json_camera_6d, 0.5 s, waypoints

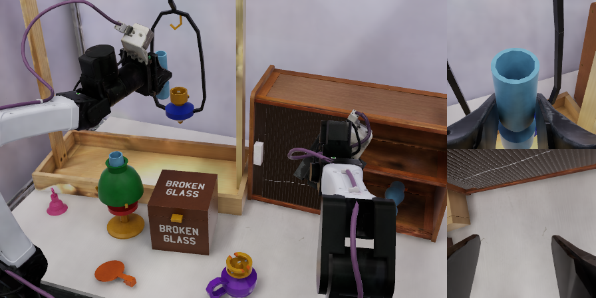R 210 69 1131, 15 -1 99, 84 53 -12, 62. L -143 -180 1193, 56 -53 64, 83 38 -40, 29. Camera 884, 0 -83 -55
{"right": {"position": [0.210, 0.069, 1.131], "rotation": [0.521, -0.849, -0.090, 0.840, 0.529, -0.119], "gripper": 0.062}, "left": {"position": [-0.143, -0.180, 1.193], "rotation": [0.035, -0.758, -0.651, 0.831, 0.384, -0.403], "gripper": 0.029}}

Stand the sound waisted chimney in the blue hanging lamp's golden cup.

{"right": {"position": [0.274, 0.102, 1.163], "rotation": [0.375, -0.888, -0.267, 0.877, 0.433, -0.209], "gripper": 0.062}, "left": {"position": [-0.143, -0.192, 1.210], "rotation": [-0.009, -0.830, -0.558, 0.817, 0.315, -0.483], "gripper": 0.008}}
